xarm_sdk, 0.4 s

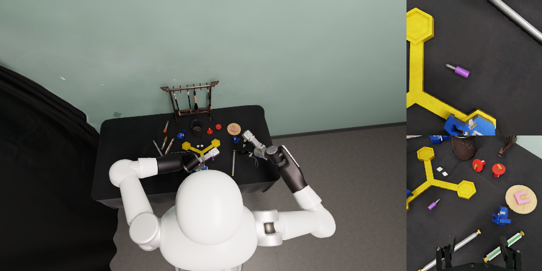R 447 -237 151, 50 50 -70, 70 -71 0, 70. L 355 11 28, 12 -21 -97, -85 -53 1, 48. Camera 0 -2 1267, 44 0 -90, -5 -100 -2
right.set_servo_cartesian([446.6, -237.1, 151.1, -179.8, -45.2, 44.6])
right.set_gripper_position(850)
left.set_servo_cartesian([354.9, 10.7, 28.3, 179.6, -14.2, -57.9])
left.set_gripper_position(584)

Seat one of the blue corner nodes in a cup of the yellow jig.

right.set_servo_cartesian([453.8, -235.9, 151.4, -191.3, -39.2, 59.6])
right.set_gripper_position(431)
left.set_servo_cartesian([352.7, 12.9, 39.8, 179.6, -14.0, -57.9])
left.set_gripper_position(767)
